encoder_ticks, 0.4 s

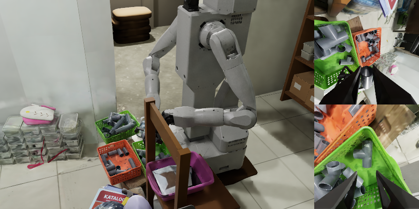R joints -34 -20 91 80 -123 19 -59, 387 66 97, 25 2 -97, -50 -85 -15, 47. L joints -17 33 -24 -112 120 -26 -40, 426 185 242, 62 -10 -78, 78 -2 63, 29. Torso joints -533. Base. Camera 791 1455 1411, -27 -78 -56, -95 32 0
1661,1825,3089,2958,643,2263,1382,47,1857,2423,1777,776,3410,1757,1597,29,-533,0,0,2048

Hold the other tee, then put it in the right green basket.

1671,1827,3083,2957,649,2258,1382,47,1856,2422,1775,775,3408,1757,1596,0,-533,0,0,2048
